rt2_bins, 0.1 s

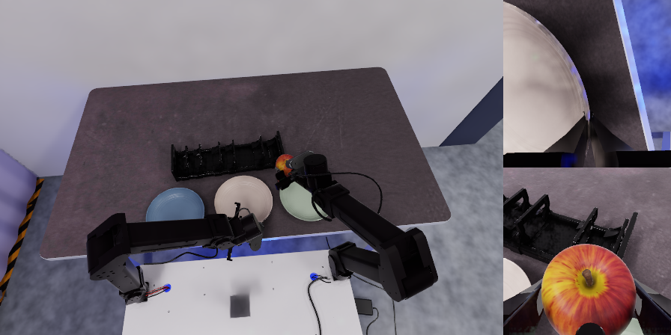R 324 -187 132, 77 37 -51, 43 -90 0, 68. L 157 -4 45, 44 -11 -89, -85 28 -45, 3. Camera -161 -45 941, 52 -3 -86, -10 -99 -3

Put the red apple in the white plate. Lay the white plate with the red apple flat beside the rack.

0 124 134 127 128 128 131 177 128 128 126 128 128 128 255
